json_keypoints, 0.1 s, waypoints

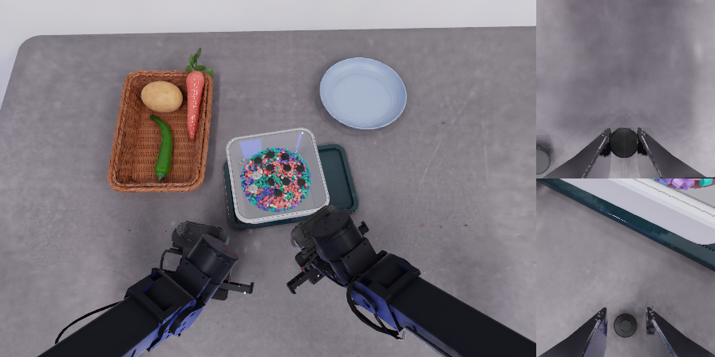R 319 -81 44, 44 30 -85, 57 -82 1, 23. L 283 107 35, 38 -8 -92, -22 -98 0, 15. Camera 143 4 774, 40 -1 -92, -4 -100 0
{"right": {"points": [265.9, -116.5, 146.1, 306.4, -63.1, 44.3, 330.7, -98.1, 44.6]}, "left": {"points": [237.5, 116.3, 145.5, 278.9, 89.5, 34.6, 286.5, 123.7, 34.8]}}

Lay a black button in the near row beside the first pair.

{"right": {"points": [268.5, -114.0, 128.5, 304.5, -63.0, 23.7, 329.6, -99.2, 24.0]}, "left": {"points": [234.8, 117.2, 124.2, 278.4, 97.9, 13.7, 282.8, 117.4, 13.8]}}
